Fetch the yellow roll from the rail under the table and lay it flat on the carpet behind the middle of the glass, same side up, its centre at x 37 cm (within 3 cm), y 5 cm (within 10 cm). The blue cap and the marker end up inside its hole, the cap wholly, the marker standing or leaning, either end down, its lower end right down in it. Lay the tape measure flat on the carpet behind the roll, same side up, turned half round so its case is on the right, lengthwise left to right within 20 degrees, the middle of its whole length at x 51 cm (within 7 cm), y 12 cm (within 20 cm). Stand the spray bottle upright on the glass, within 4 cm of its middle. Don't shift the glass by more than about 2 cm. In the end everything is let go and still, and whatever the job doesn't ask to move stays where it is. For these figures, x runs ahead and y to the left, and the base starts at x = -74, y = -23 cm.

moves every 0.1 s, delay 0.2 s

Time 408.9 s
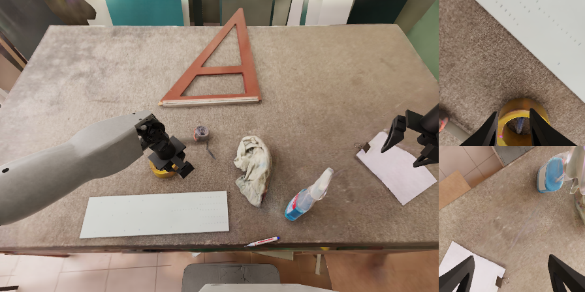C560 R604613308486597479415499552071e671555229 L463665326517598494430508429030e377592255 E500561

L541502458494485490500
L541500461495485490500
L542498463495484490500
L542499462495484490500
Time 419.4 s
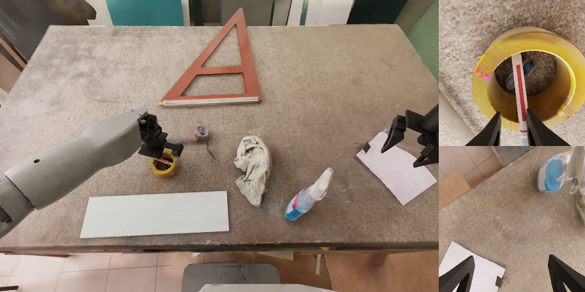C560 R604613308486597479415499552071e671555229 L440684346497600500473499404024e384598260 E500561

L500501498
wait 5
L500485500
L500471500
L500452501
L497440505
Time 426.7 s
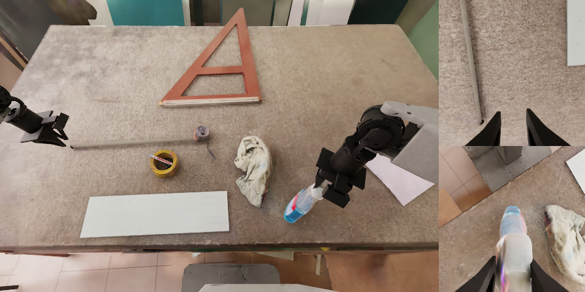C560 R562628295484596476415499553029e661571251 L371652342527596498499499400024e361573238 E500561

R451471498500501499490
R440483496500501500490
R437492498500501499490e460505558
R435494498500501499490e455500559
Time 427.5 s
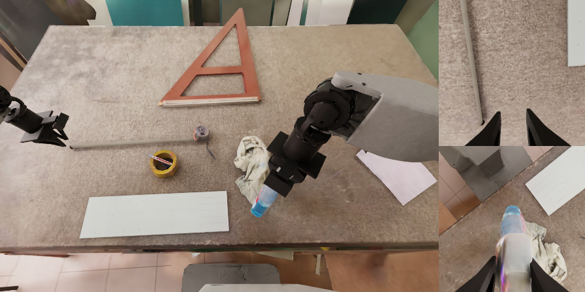C560 R529615295484596479419499559029e642573279 L371652342527596498499499400024e361573238 E500561

R422493497500503499490e429495554
R419492498500503499490e424494551
R416492497500503499490e419493548
R413493496500503499490e414492544
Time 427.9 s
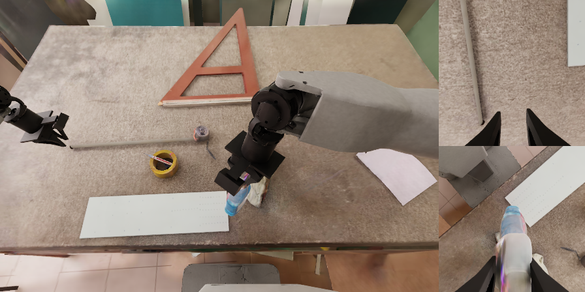C560 R509615295483596479422499562029e625573294 L371652342527596498499499400024e361573238 E500561

R410493496500503499490e410492540
R408493495500503499490e407492535
R405493495500504499490e404492530
R403493495500504499490e401492525
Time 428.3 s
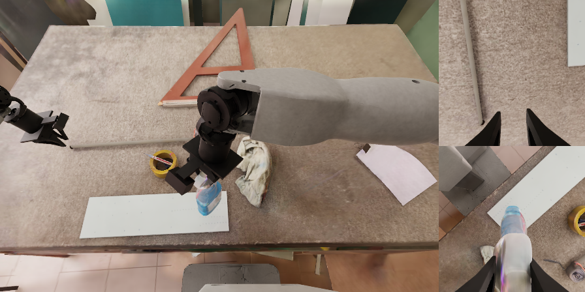C560 R491615295482596480424500565029e608573304 L371652342527596498499499400024e361573238 E500561

R401497494500504499490e400495519
R400501494500504499490e399497513
R408518493500503499490e408508504
R417534493e418519496
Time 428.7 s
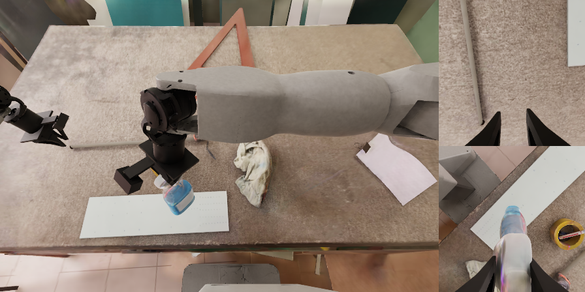C560 R466615295482596481427499568029e584573310 L371652342527596498499499400024e361573238 E500561

R438547492499502499490e439528490
R459554491e460533486
R483541491
R502522492497499498490
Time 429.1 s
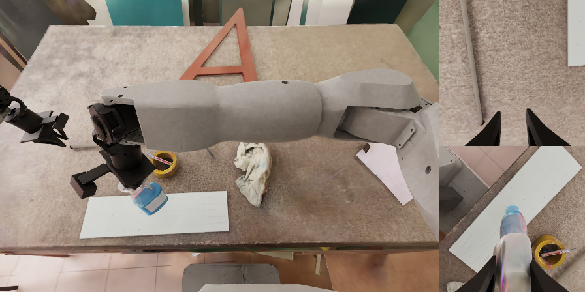C560 R444626296480597484429497570029e564578310 L371652342527596498499499400024e361573238 E500561

R504506502
R501504508
R502503505500500500538e503507497
R502501505500500500538e503506497
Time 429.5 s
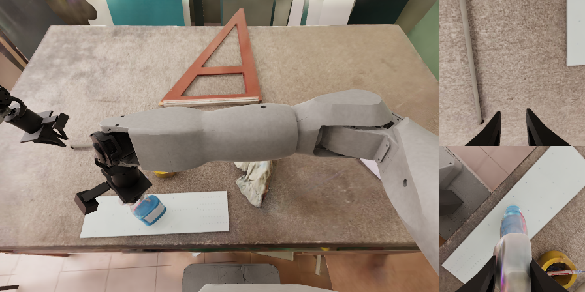C560 R441637292482597481428500570028e559585307 L371652342527596498499499400024e361573238 E500561

R503501503500501500533
R505500500499500499513
R505499501
R506499502
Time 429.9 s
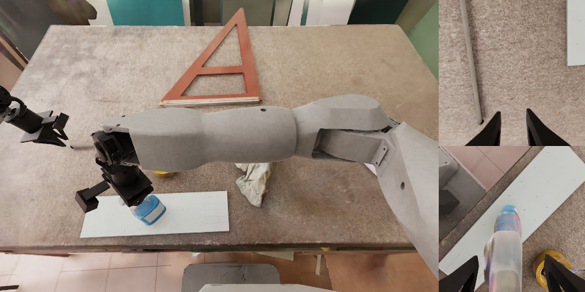C560 R440638293480596482429498570064e559587306 L371652342527596498499499400024e361573238 E500561

R505499502
R503499501
hold
hold
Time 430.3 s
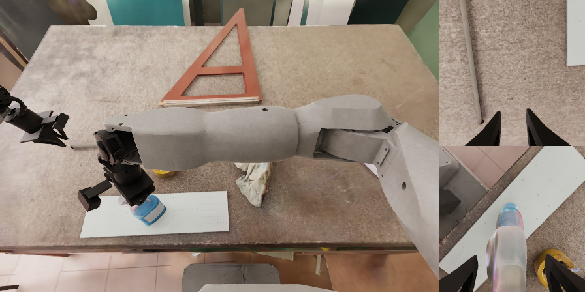C560 R441638294481597482429499570064e560587306 L371652342527596498499499400024e361573238 E500561

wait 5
R502486502
R504473504
R507456509
R510448512
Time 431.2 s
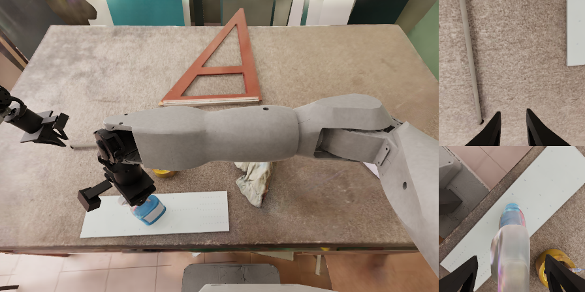C560 R442636293482596481428500569064e560586307 L371652342527596498499499400024e361573238 E500561

R526456512
R540467510
R555481509
R560491509
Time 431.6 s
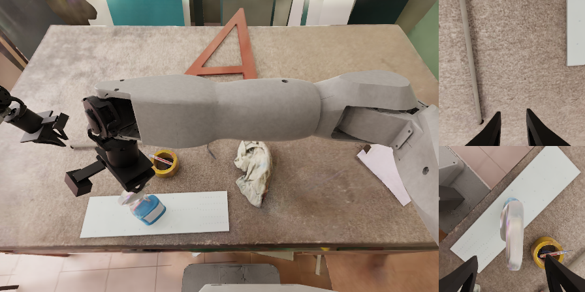C560 R448617296480596482427498569064e566577311 L371652342527596498499499400024e361573238 E500561

R558493507
R554493506
R541493505e542483495
R532494505e533482496
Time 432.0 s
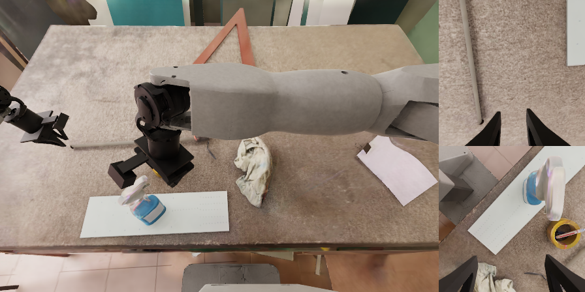C560 R469614297481596481428500570064e586573310 L371652342527596498499499400024e361573238 E500561

R517495506
R505498502
hold
R498500499
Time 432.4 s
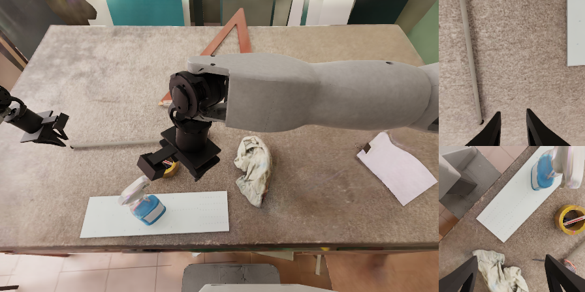C560 R480611300481597482429499570064e598568309 L371652342527596498499499400024e361573238 E500561

hold
hold
hold
hold
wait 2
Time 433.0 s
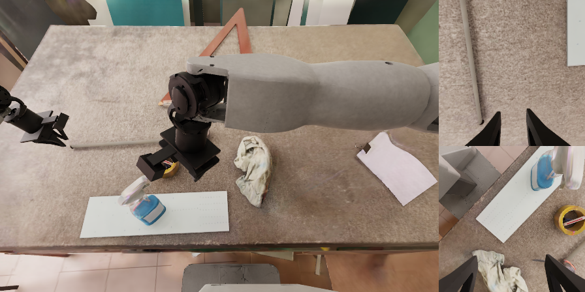C560 R480611300481597482429499570064e598569309 L371652342527596498499499400024e361573238 E500561

hold
hold
hold
hold
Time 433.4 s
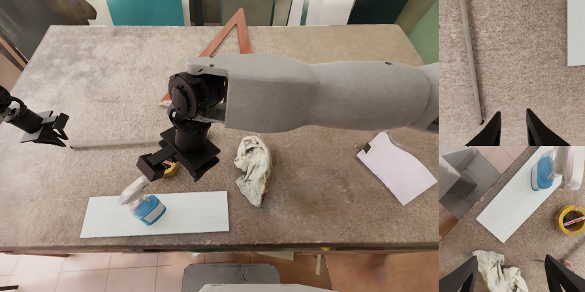C560 R480611299481597482429499570064e598569309 L371652342527596498499499400024e361573238 E500561

hold
hold
hold
hold
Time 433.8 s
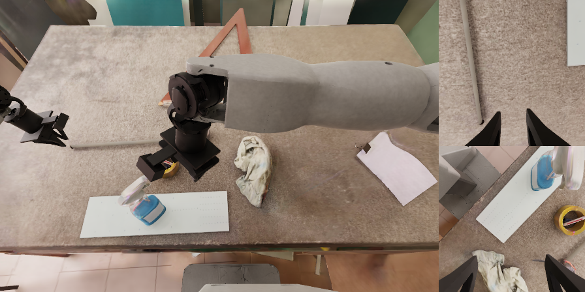C560 R480611299481597482429499570064e598569309 L371652342527596498499499400024e361573238 E500561

hold
hold
hold
hold
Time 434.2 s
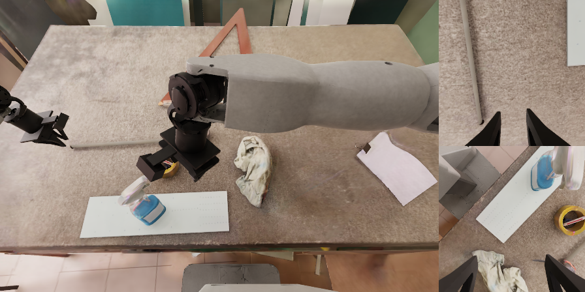C560 R480611299481597482429499570064e598569309 L371652342527596498499499400024e361573238 E500561

done
